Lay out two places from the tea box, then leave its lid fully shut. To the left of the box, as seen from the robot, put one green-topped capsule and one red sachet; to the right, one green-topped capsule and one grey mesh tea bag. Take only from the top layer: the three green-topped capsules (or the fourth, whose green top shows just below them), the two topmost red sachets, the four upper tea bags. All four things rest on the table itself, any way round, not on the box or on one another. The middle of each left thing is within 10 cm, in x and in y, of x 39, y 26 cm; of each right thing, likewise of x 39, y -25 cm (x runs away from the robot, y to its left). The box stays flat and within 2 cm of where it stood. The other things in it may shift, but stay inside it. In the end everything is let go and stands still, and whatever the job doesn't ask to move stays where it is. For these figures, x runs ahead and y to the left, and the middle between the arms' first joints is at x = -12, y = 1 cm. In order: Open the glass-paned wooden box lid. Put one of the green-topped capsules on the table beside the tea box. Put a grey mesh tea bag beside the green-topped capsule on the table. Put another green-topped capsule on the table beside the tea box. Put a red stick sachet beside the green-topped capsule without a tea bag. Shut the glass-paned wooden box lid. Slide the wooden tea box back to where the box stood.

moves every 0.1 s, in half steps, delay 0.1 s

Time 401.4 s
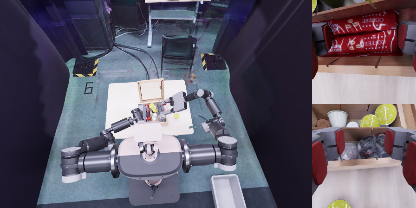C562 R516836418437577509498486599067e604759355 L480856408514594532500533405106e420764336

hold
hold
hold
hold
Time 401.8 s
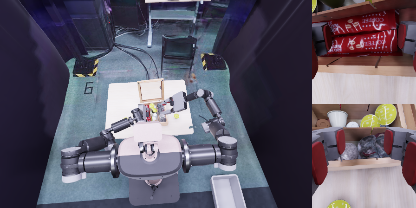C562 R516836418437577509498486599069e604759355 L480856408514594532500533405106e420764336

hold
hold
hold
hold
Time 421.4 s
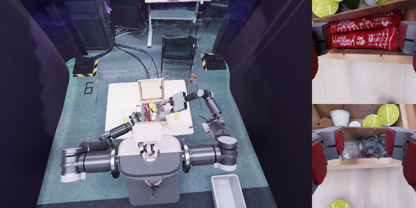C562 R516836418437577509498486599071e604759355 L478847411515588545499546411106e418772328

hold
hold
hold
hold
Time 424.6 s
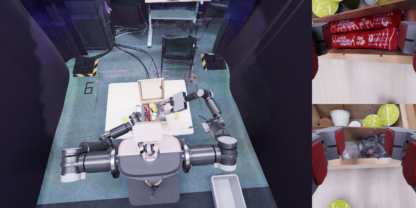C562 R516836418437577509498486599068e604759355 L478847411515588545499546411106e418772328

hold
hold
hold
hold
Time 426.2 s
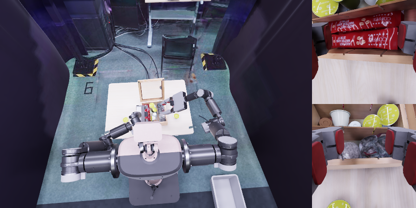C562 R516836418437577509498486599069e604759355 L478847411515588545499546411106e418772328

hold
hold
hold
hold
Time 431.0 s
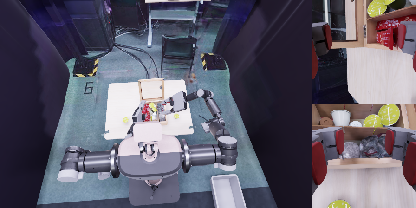C562 R516836418437577509498486599069e604759355 L475827415518557581502582442106e412789298

hold
hold
hold
hold
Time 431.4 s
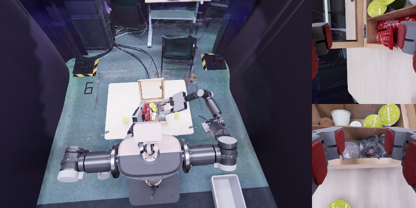C562 R516836418437577509498486599068e604759355 L475827415518557581502582442106e412789298

hold
hold
hold
hold
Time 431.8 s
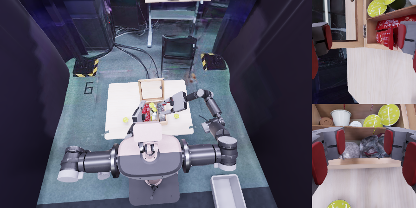C562 R516836418437577509498486599069e604759355 L475827415518557581502582442106e412789298

hold
hold
hold
hold
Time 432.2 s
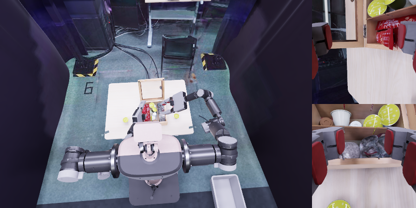C562 R516836418437577509498486599070e604759355 L475827415518557581502582442106e412789298

hold
hold
hold
hold
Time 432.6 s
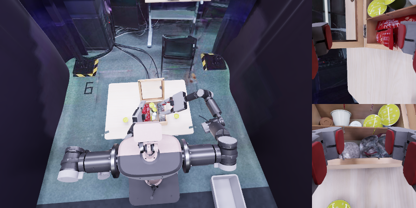C562 R516836418437577509498486599070e604759355 L475827415518557581502582442106e412789298

hold
hold
hold
hold
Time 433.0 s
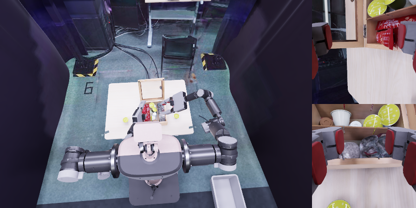C562 R516836418437577509498486599068e604759355 L475827415518557581502582442106e412789298

hold
hold
hold
hold
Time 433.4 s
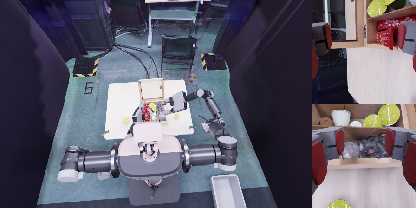C562 R516836418437577509498486599069e604759355 L475827415518557581502582442106e412789298

hold
hold
hold
hold
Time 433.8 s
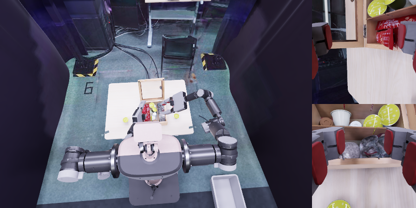C562 R516836418437577509498486599068e604759355 L475827415518557581502582442106e412789298

hold
hold
hold
hold
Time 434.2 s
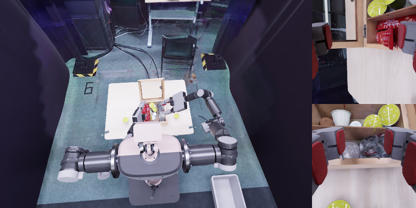C562 R516836418437577509498486599069e604759355 L475827415518557581502582442106e412789298

hold
hold
hold
hold
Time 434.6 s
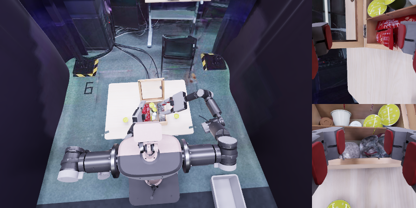C562 R516836418437577509498486599069e604759355 L475827415518557581502582442106e412789298

hold
hold
hold
hold
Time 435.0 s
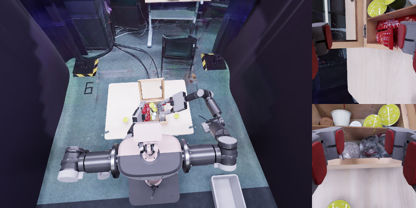C562 R516836418437577509498486599070e604759355 L475827415518557581502582442106e412789298

hold
hold
hold
hold
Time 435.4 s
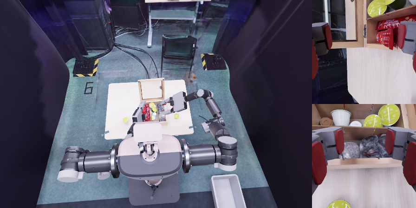C562 R516836418437577509498486599070e604759355 L475827415518557581502582442106e412789298

hold
hold
hold
hold
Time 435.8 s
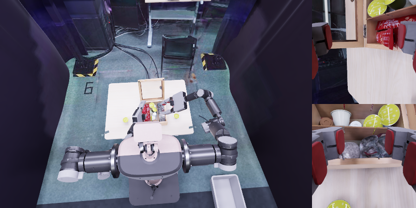C562 R516836418437577509498486599068e604759355 L475827415518557581502582442106e412789298

hold
hold
hold
hold
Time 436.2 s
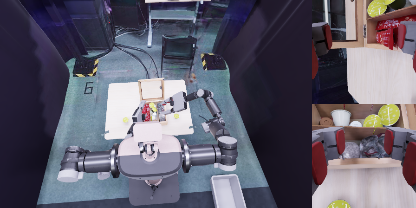C562 R516836418437577509498486599068e604759355 L475827415518557581502582442106e412789298

hold
hold
hold
hold
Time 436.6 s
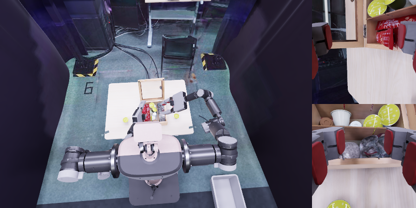C562 R516836418437577509498486599069e604759355 L475827415518557581502582442106e412789298

hold
hold
hold
hold
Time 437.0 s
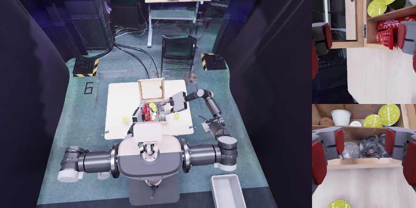C562 R516836418437577509498486599070e604759355 L475827415518557581502582442106e412789298

hold
hold
hold
hold
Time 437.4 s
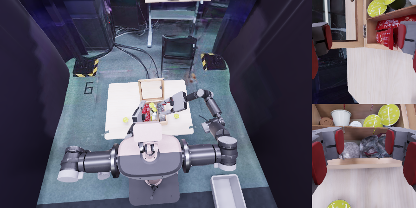C562 R516836418437577509498486599069e604759355 L475827415518557581502582442106e412789298

hold
hold
hold
hold
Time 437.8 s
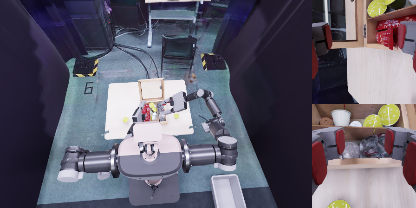C562 R516836418437577509498486599068e604759355 L475827415518557581502582442106e412789298

hold
hold
hold
hold
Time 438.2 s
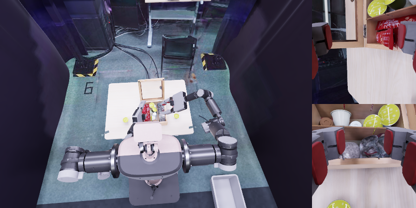C562 R516836418437577509498486599068e604759355 L475827415518557581502582442106e412789298

hold
hold
hold
hold
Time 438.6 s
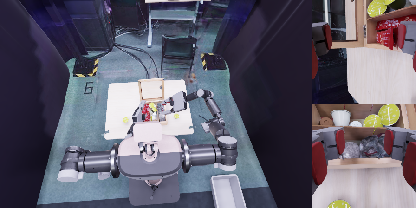C562 R516836418437577509498486599069e604759355 L475827415518557581502582442106e412789298

hold
hold
hold
hold
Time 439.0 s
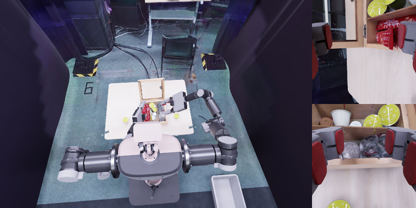C562 R516836418437577509498486599070e604759355 L475827415518557581502582442106e412789298

hold
hold
hold
hold
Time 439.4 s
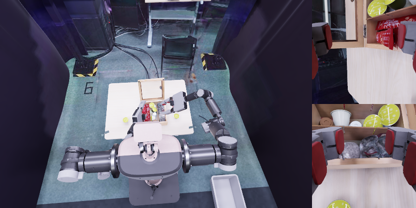C562 R516836418437577509498486599070e604759355 L475827415518557581502582442106e412789298

hold
hold
hold
hold
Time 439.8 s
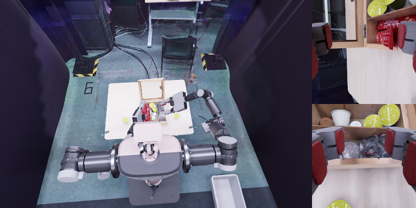C562 R516836418437577509498486599068e604759355 L475827415518557581502582442106e412789298

hold
hold
hold
hold
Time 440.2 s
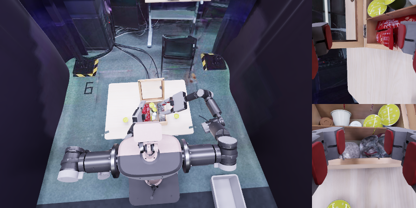C562 R516836418437577509498486599068e604759355 L475827415518557581502582442106e412789298

hold
hold
hold
hold
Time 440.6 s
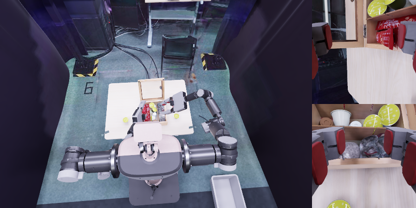C562 R516836418437577509498486599071e604759355 L475827415518557581502582442106e412789298

hold
hold
hold
hold
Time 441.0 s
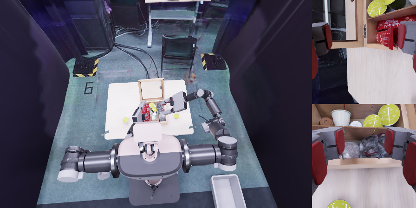C562 R516836418437577509498486599070e604759355 L475827415518557581502582442106e412789298

hold
hold
hold
hold
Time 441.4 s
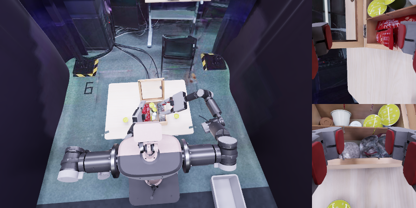C562 R516836418437577509498486599070e604759355 L475827415518557581502582442106e412789298

hold
hold
hold
hold
